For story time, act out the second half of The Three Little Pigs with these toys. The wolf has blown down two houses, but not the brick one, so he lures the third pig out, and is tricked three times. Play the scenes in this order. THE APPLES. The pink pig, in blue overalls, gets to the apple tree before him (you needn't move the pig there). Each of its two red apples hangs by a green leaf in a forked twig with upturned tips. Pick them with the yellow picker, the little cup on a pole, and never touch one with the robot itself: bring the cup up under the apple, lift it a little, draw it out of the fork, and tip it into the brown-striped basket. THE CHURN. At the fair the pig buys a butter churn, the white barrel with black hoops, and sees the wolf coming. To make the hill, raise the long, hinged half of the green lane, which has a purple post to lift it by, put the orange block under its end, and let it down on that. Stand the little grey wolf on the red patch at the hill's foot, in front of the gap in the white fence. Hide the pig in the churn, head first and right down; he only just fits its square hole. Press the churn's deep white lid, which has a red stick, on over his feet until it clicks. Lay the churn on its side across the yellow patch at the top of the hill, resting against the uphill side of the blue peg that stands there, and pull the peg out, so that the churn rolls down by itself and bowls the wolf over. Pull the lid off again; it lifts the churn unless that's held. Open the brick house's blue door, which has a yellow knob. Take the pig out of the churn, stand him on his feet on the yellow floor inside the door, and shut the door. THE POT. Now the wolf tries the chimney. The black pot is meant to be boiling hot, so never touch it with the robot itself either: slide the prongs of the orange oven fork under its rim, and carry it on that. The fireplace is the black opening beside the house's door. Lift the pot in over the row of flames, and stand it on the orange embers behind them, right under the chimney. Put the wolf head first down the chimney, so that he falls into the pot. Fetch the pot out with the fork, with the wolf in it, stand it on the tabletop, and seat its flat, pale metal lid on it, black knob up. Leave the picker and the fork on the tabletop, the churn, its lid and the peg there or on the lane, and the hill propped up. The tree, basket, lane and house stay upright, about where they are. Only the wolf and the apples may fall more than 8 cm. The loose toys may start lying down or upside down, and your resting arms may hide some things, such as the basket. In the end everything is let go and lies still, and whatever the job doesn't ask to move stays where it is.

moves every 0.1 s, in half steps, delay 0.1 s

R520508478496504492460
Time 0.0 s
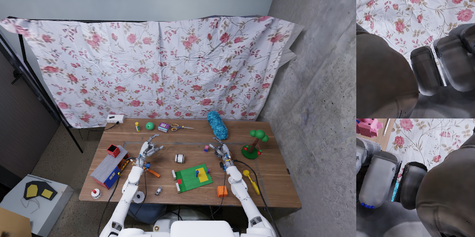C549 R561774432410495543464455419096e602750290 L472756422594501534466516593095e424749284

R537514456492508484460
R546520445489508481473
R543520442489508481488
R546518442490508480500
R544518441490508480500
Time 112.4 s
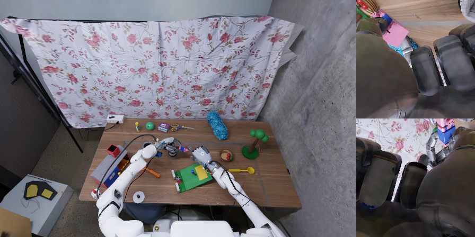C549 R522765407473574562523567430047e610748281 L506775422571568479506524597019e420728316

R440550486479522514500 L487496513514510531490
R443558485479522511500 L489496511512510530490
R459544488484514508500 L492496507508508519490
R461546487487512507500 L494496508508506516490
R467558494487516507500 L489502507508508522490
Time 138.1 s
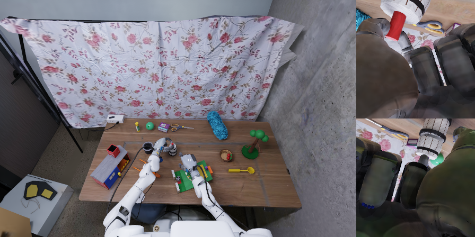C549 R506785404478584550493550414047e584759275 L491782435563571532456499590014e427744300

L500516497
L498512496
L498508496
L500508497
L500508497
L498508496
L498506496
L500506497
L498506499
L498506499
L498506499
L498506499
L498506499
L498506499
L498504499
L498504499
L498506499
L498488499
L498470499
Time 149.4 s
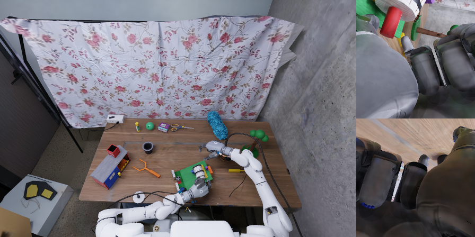C549 R543767404462592498532511406047e617737298 L544792368520555581580443518039e419739299

L497504500
L497504500
L497504500
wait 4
R515520484494500501493 L495478491498498499500
R530538465489502504493 L490456480
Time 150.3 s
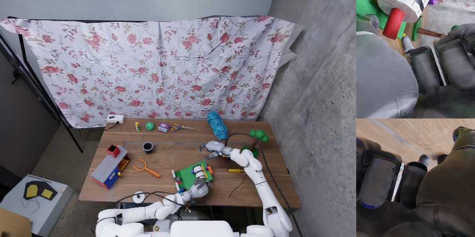C549 R543767404462592497532511406047e617737297 L543792368519555581581444519039e418739298

R542554457485504503500 L491440475498498496500
R529540469489502501500 L495460483
R526540470492502501500 L482470504491494493500
R530546462489502504500 L466472517483488486500
R531552464488504503500 L465466521487488487500
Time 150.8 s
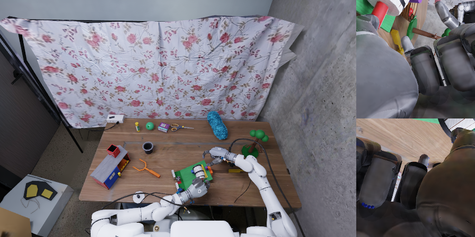C549 R550776396458590490531504405043e620738291 L539783365519560578577442526039e412735296

R515546478493502499500 L461470523484488485500
R497538488 L454474530478484480500
R486540489 L449474536478480480500
R481542488 L454474532478482480500
R489528491497500500460 L462476526478482480500
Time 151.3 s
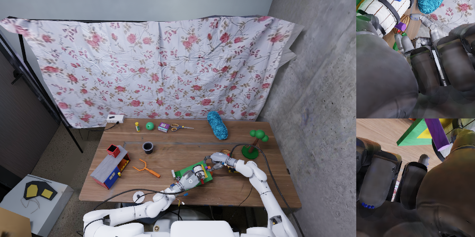C549 R551786392458590487530501405043e620739288 L528778372519571568562438548039e407729294

R497514495497500500460 L465478526478482480500
R501506498500500500489 L472482519478482480500
R500506497500500500489 L474486517478482480500
R500506497498500499489 L479488514476482479500
R500504497 L479488514476482481500
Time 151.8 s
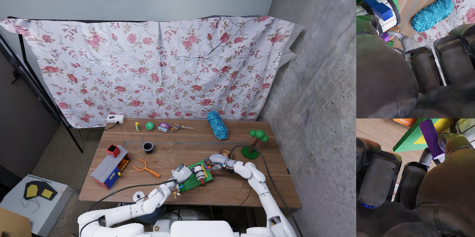C549 R550788391457589487530501404014e619740288 L519775378523582552538443573039e403726292

R500504497 L483488512478482480500
R500504497 L484490510478482480500e500506487
R500504497 L485492509475482480500
R500504497 L488492509476480479500
R500504497 L494490508478480480500
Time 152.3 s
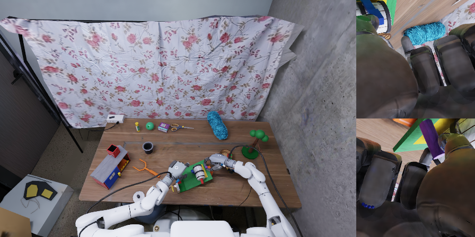C549 R550788391457589487530500404014e619740288 L514774380530588538517456588039e403726290

R500504497 L498494503476482479500
R500504497 L500494500476482479500
L503496500476482479500
L511500493476482479500
L515504491478482480500
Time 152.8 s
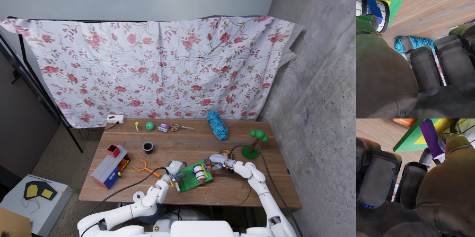C549 R550788391457589487530500404014e619740288 L513775380541588523495477597039e405730289

L518506486478484480500
L517506488481486482500
L515504491486488486500
L511500496493494492500
L509500495493494492500
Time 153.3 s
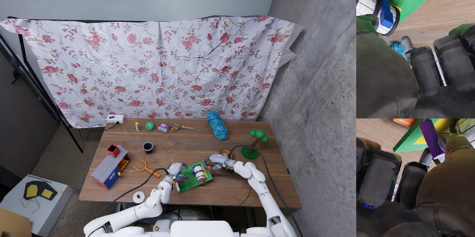C549 R550788391457589487530500404014e619740288 L516777378551585515481495598039e410737287

L509502495490492490500
L513504490487490487500
L512504491487490490500
L509500495492494494500
L506496499
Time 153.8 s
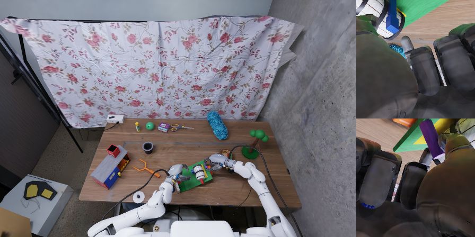C549 R550788391457589487530500404014e619740288 L518778376556582511473506596039e414741286

L503496500
hold
L504498498
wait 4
L515504522
L531510545
L529516544
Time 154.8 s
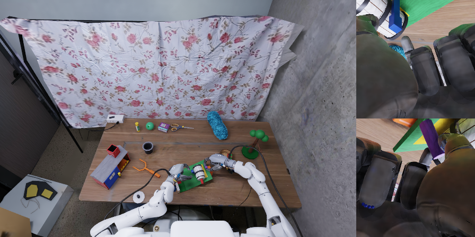C549 R550788391457589487530500404014e619740288 L521779380557582510473507596039e417743287

L522524527
L514532511
L511534506
L505520504500502500460
L500510500500502500460
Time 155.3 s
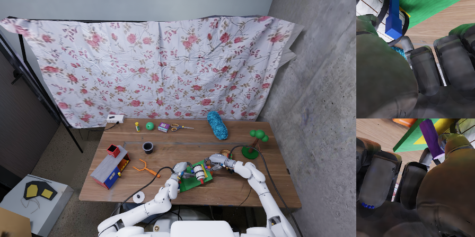C549 R550788391457589487530500404014e619740288 L525785383557582511473506596027e422745290

L497502500500500500489
L497502500500500500488
L497504500500500500488
hold
hold
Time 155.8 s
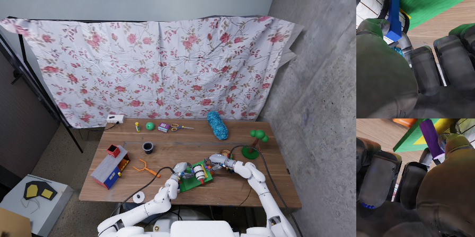C549 R550788391457589487530500404014e619740288 L525785383557581510474506596015e422745291

L506498502497500513490
L513494506495502526490
L512484501495502519490
L504476498
L497472498
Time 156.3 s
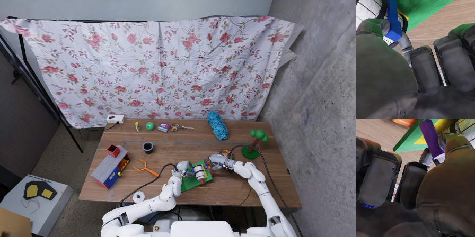C549 R550788391457589487530500405014e619740288 L526783384547588508473506596015e425743299

L497470498
L494468501
L493464502
R501502498500500500531 L489452501e492492501
R501502498500500500531 L486442499e488490503
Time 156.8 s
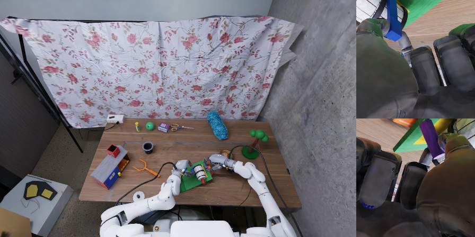C549 R550788391457589487530500405019e619740288 L524776383547588507474506596015e423741301

R501500498500500500520 L490458500
R506464512 L490458500
R512442514 L486448499
R514448514 L490456503
R511462511 L496478505
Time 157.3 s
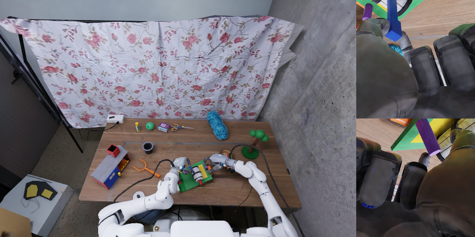C549 R551784390458589485530499405039e620739287 L521766382547588507474506596015e421739303

R505474509 L499494502
R505476509 L500494503e505510491
R505476509 L500494503e506512489
R505474509 L504500498
R505476509
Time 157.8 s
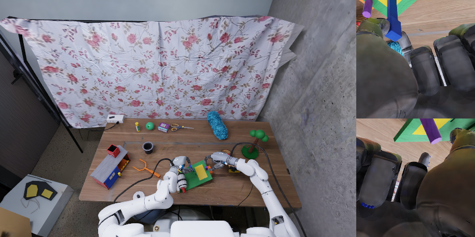C549 R551780390458589485530499405039e621738288 L521766382547588507474506596015e421739302

R504482508
R504486508
R502490507
R502490507
R502490507
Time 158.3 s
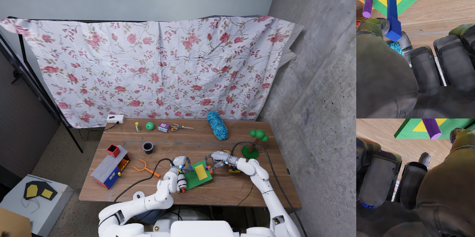C549 R552779391458590485530499405039e622737288 L521766382547588508474506596015e421739302

R502490507
R502492504
R500496503
hold
hold
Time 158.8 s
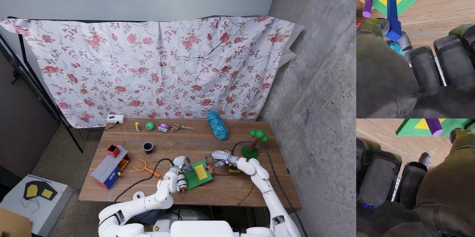C549 R552778391458589486530500405039e622737288 L521766382547588508474506596015e421738303

hold
R502480501 L487512510502506514490
R502460501 L474522523503510528490
R502468501 L464522533506512535490
R502488501 L467520532504512537490
L465522531506512538490
L467522532506512538490e501458541
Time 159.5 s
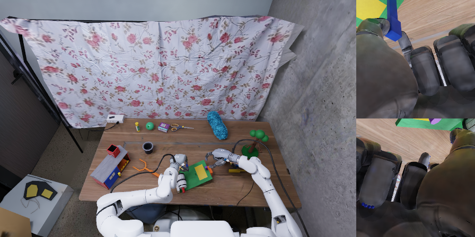C549 R552772392457589487530500405039e623736288 L515771387525597506482498598015e419729313

L465526531504512537490e504466534
L468530528503512535490
L466524530504514537490
L468520531504514537490
L468522531504512537490e514480524
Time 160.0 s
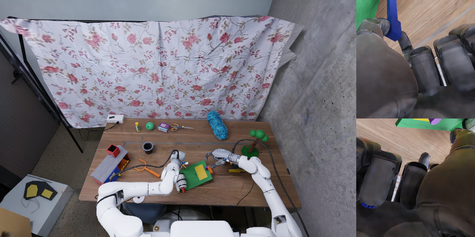C549 R552772392457589486530500405039e623736288 L506778395491599509497491600015e420718323

L468524531504512537490e515488520
L466528527503512535490
L465526528504512537490
L466524530504512537490
L468524528504512537490
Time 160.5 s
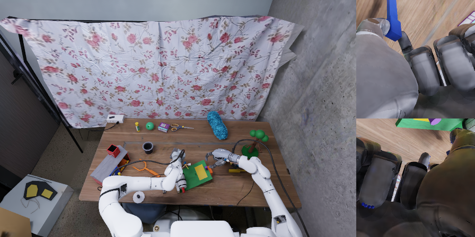C549 R552772392457589486530500405039e623736288 L498785402461591515512488599015e424714329

L466522530504512537490
L466524530504512537490
L465524531506512535490
L466524530503512535490
L465524528503512535490
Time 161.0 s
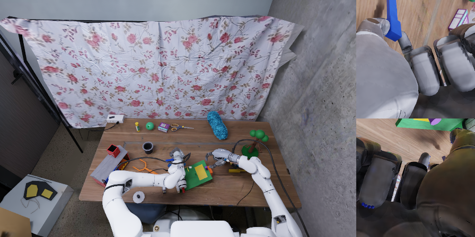C549 R552772392457589486530500405039e623736288 L490791409437574524526491596015e430711334

L467522532506512535490e525502510
L464524530504512537490
L466528527504510537490
L466526527504512537490
L469522526504512534490
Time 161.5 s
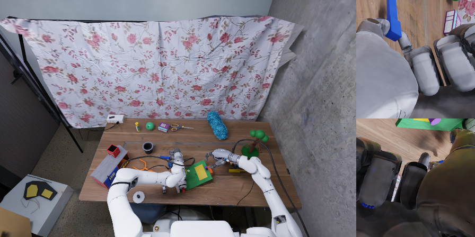C549 R552772391457589486530500405039e623736288 L483797416421550535539498592015e436712336

L476514517501506521490
L486516512501502511490
L490518510501502508490
L492522504501504508490
L494518501501502506490
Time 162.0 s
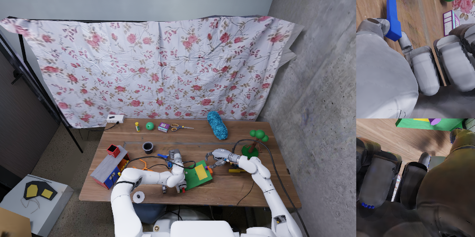C549 R552772391457589486530500405039e623736288 L479802419416539539543502590015e441713337

L497516500
L500516500
L500518500
L498518499
L498512499
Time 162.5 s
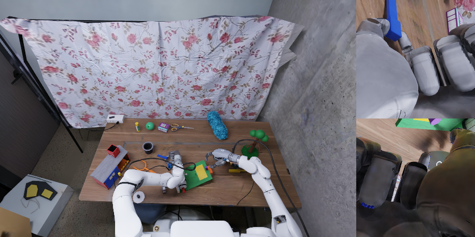C549 R552772391457589486530500405039e623736288 L479805419416538539543502590015e442716337

L498506499500500500532
L500502500500500500532
L500502500500500500522
hold
hold
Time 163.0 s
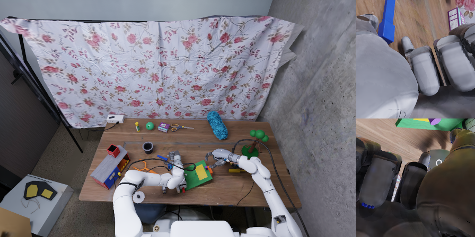C549 R552772391457589486530500405039e623736288 L478806419416538539543502590041e443716336

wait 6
L518470486498502499500
L537442476
L541428458502514491489
L535432439501524486489
L517456427497524485500
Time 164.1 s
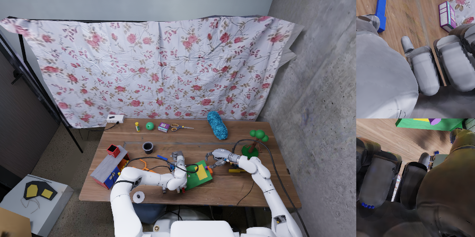C549 R552772391457589486530500405039e623736288 L486795410422542546551500586032e436710337

L514466430498524483500
L509476443498518486500
L507482442497518488500
L512482436498522486500
L506486444497518488500
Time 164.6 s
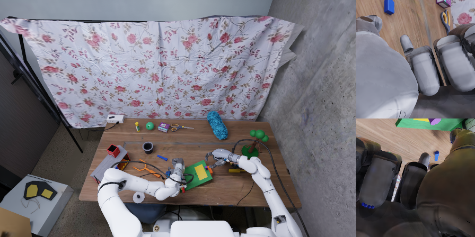C549 R552772391457589486530500405039e623736288 L490789396437551558565494576032e422704332

L506492444497518488500
L510488439498522486500
L506494444496518489500e450498453
L505496442497518488500e451500449
L511496435500520484500
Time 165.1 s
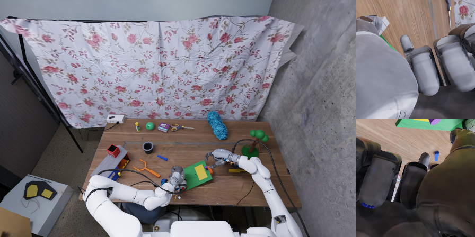C549 R552772391457589486530500405039e623736288 L494787380457560568578486561032e408701321

L503502441496516489500
L503506441496518489500
L508502438498522486500
L505506445496516489500
L504510447497516490500
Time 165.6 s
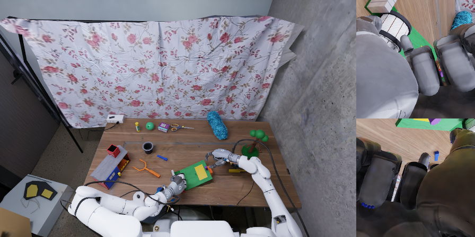C549 R552772391457589486530500405039e623736288 L496788365477565572585478548032e400700309

L509510446500518487500
L504516447496516489500
L496512469497508495500
L497508478500506497500
L503506477501508496500
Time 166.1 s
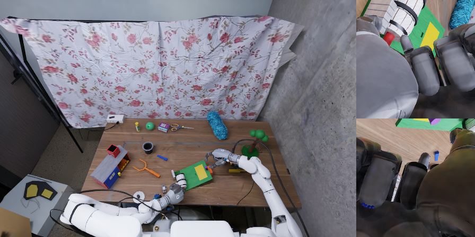C549 R552772391457589486530500405039e623736288 L499789354492567574588471536032e396699302

L501510476499508494500
L499510482499506494500
L498508483500504497500
L498506486500504497500
L500504487500504497500e503494510
